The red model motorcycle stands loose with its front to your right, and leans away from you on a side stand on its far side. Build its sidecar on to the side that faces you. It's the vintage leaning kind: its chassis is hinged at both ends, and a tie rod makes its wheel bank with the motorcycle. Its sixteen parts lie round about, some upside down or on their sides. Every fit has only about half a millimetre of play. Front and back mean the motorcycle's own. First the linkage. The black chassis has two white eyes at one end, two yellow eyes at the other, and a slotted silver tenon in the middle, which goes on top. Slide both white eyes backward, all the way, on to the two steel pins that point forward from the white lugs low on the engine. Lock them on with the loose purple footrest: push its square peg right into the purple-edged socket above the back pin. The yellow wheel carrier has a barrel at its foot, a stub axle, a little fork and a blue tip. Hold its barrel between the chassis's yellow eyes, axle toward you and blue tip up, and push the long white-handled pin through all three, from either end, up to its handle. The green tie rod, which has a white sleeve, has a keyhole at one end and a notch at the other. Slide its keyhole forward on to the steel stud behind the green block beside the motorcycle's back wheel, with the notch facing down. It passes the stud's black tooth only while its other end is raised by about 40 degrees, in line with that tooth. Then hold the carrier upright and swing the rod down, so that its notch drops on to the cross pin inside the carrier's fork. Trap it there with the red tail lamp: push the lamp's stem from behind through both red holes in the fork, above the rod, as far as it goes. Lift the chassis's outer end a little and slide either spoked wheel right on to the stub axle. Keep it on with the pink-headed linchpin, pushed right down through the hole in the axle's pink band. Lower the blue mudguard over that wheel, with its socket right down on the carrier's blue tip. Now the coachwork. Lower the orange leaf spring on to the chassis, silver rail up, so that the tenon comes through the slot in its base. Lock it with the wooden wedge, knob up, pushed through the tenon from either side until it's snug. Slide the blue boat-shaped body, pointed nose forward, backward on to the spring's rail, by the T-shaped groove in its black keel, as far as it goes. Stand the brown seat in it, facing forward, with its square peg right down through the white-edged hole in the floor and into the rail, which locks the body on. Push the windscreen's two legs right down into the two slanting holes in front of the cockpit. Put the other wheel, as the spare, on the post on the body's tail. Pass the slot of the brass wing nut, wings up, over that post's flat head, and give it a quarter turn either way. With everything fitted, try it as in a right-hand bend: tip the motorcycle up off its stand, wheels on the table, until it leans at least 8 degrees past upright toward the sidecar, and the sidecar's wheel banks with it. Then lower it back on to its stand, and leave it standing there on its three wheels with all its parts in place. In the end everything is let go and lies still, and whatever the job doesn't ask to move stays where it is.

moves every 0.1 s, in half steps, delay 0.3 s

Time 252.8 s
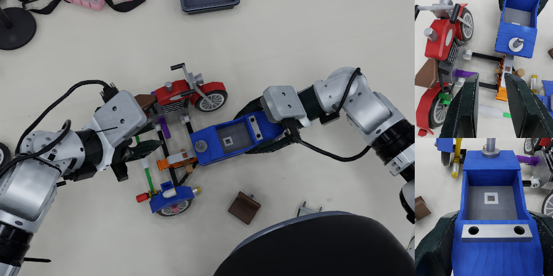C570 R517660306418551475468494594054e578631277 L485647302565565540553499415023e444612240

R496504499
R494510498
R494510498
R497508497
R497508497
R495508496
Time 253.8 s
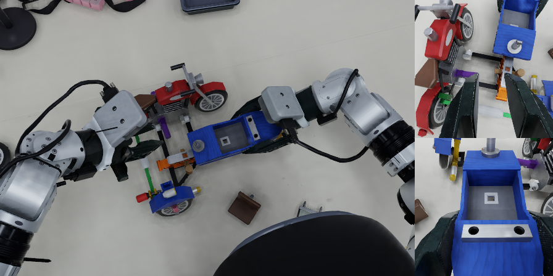C570 R515660306417549475468494595054e577631277 L485647302565565540553499415023e444612240

R497506497
R497504497
R495502496
R495502496
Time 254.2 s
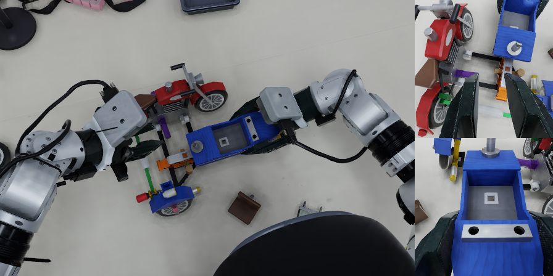C570 R515660306417550475468494594054e577632277 L485647302565565540553499415023e444612240

R492500498
R490500497
R492500498
R497502497
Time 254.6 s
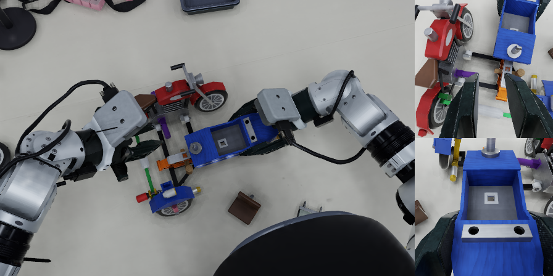C570 R514661306417550475468494594054e577632277 L485647302565565540553499415023e444612240

R498500499
hold
R493502496
R485502493
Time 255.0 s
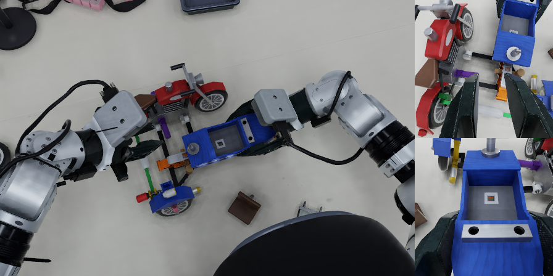C570 R513661306417550475468494594054e576632278 L485647302565565540553499415023e444612240

R481500492
R483500495
R487500496
R487500496
R487502494
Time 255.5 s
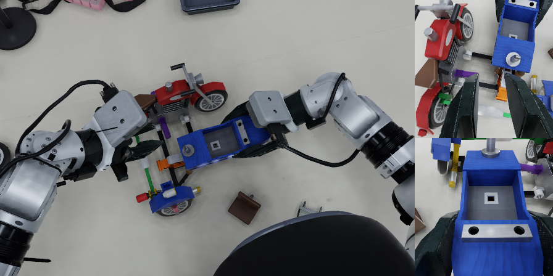C570 R511661305417550475468494594054e576632278 L485647302565565540553499415023e444612240

R487500494
R492500498
hold
hold
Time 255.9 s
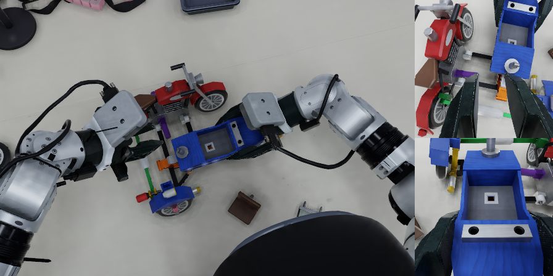C570 R509661304417550475468494594054e575633278 L485647302565565540553499415023e444612240

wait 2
R492502498
R485502493
R480500492
R478500491
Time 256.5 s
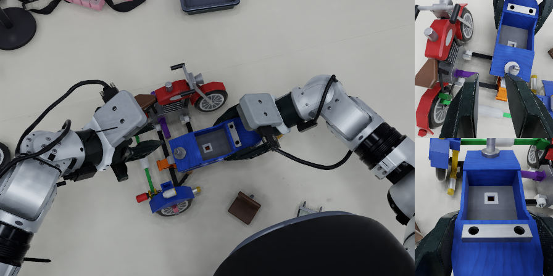C570 R508661304417550475467494594054e574633278 L485647302565565540553499415023e444612240

R478500491
R478500491
R480500492
R481500492
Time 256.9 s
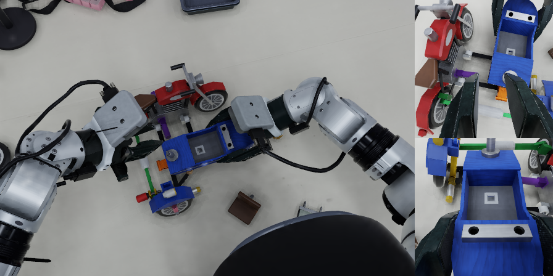C570 R505661303417550475468494594054e573633278 L485647302565565540553499415023e444612240

R485502493
R485500493
R483500493
R483500493
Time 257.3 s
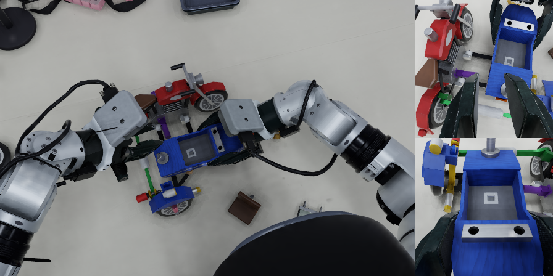C570 R501661301417550475468494594054e571634279 L485647302565565540553499415023e444612240

R489500495
R497500497
hold
hold
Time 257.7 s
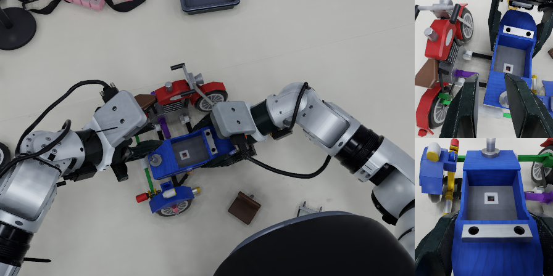C570 R499661301417551475468494594054e570634279 L485647302565565540553499415023e444612240

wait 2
R499500498499498502514
R499502498499498502510
R500502500499500502507
hold
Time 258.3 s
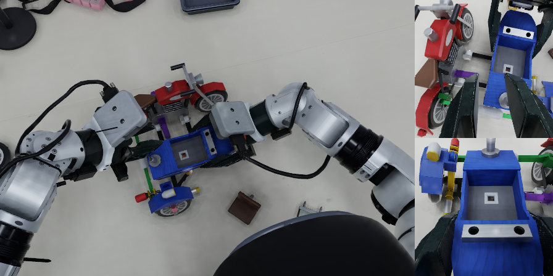C570 R498661301418551475468494594055e570634279 L485647302565565540553499415023e444612240

hold
hold
hold
hold
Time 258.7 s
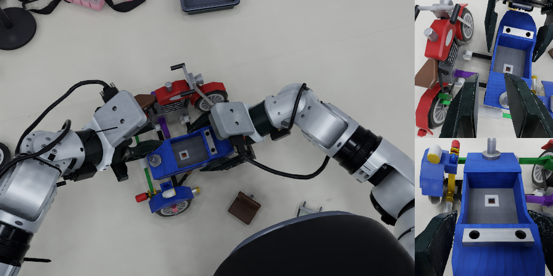C570 R498661300417550475467494594063e570634279 L485647302565565540553499415023e444612240

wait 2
R525484507500500500493
R550470515500500500493
R559432512
R551402505
R543398496504486493500
R538406493511476484500
R545436474515470477500
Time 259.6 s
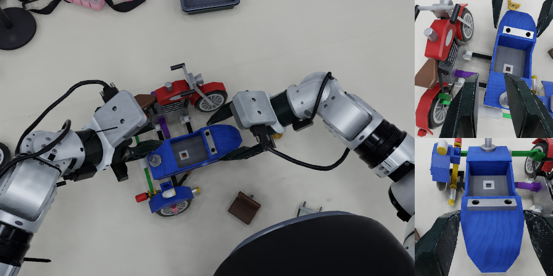C570 R507655303418552476468494595057e575630279 L485647302565565540553499415023e444612240

R556462458516470475500
R561482443518470476500
R558488440518472476500
R538494457513480485500e534460483
